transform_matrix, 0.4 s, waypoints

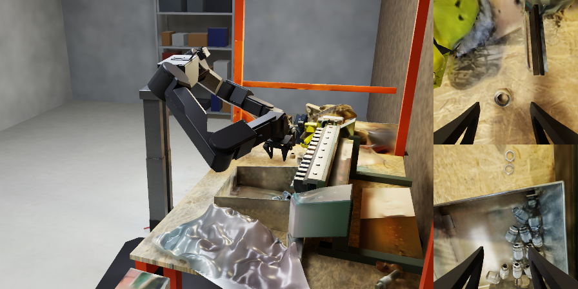R 536 -135 186, 8 20 -98, 93 -36 0, 52. L 604 332 66, 46 -11 -88, -25 -97 0, 60. Base. Camera 536 -1682 797, -15 93 -34, 99 16 0
right matrix: 0.350 0.933 0.081 0.536 0.912 -0.359 0.200 -0.135 0.216 0.003 -0.976 0.186; gripper: 0.052
left matrix: 0.851 -0.246 0.464 0.604 -0.217 -0.969 -0.114 0.332 0.478 -0.004 -0.879 0.066; gripper: 0.060
base: 0.000 0.000 0.000

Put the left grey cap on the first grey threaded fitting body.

right matrix: 0.348 0.934 0.080 0.536 0.912 -0.358 0.202 -0.135 0.217 0.003 -0.976 0.186
left matrix: 0.853 -0.226 0.471 0.610 -0.201 -0.974 -0.102 0.345 0.481 -0.008 -0.876 0.048; gripper: 0.062
